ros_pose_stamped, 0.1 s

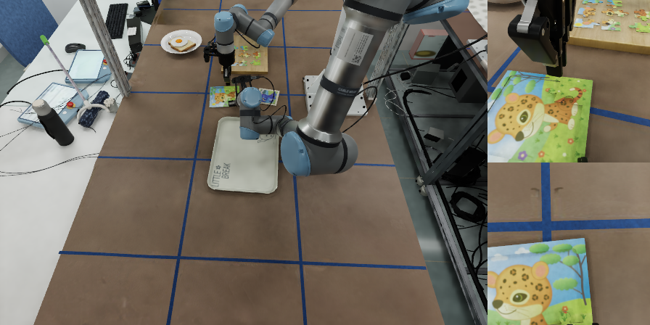R 494 -45 42, 0 0 -100, -2 -100 0, 21. L 432 75 19, 18 -68 -72, -97 -25 -1, 0. Camera 375 1115 984, 3 -59 -81, -100 -3 -1
right_pose: {position: {x: 0.4936, y: -0.0451, z: 0.0423}, orientation: {x: 1.000, y: -0.009, z: 0.001, w: 0.001}}
right_gripper: {position: 0.0208}
left_pose: {position: {x: 0.4321, y: 0.0751, z: 0.0189}, orientation: {x: 0.731, y: -0.570, z: 0.299, w: 0.229}}
left_gripper: {position: 0.0000}

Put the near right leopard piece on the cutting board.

right_pose: {position: {x: 0.5012, y: -0.0274, z: 0.0272}, orientation: {x: 0.999, y: 0.036, z: 0.001, w: 0.001}}
left_pose: {position: {x: 0.4319, y: 0.0770, z: 0.0170}, orientation: {x: 0.732, y: -0.570, z: 0.296, w: 0.228}}
